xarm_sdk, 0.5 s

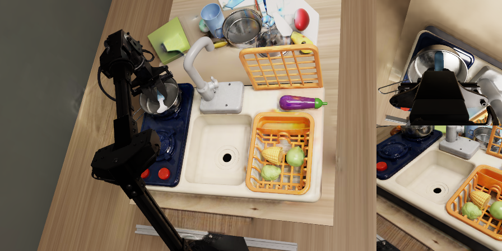R 352 154 48, -19 -10 -98, 47 -88 0, 15. Camera 4 -250 700, 35 41 -84, 17 -91 -37
arm.set_servo_cartesian([352.3, 153.5, 48.5, 179.9, 12.6, 28.1])
arm.set_gripper_position(220)

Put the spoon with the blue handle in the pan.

arm.set_servo_cartesian([352.3, 153.6, 51.6, 179.9, 12.7, 28.1])
arm.set_gripper_position(475)
